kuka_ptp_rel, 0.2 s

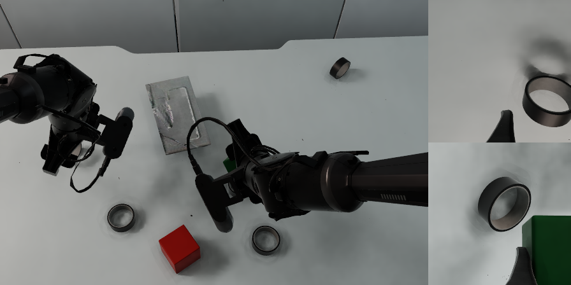R joints 42 109 -55 -72 27 -8, 357 -75 85, 61 5 -79, 72 40 57, 51. L joints -19 122 -82 27 47 71, 438 232 73, 27 26 -93, -93 34 -17, 71. Camera 8 7 667, 57 -4 -82, -7 -100 0

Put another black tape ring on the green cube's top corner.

R: PTP_REL {A1 -0.07, A2 0.00, A3 0.34, A4 -1.34, A5 -0.33, A6 1.06}
R: GRIP(38.3)
L: PTP_REL {A1 -0.05, A2 -0.07, A3 0.00, A4 -0.02, A5 0.08, A6 -0.03}
L: GRIP(72.3)
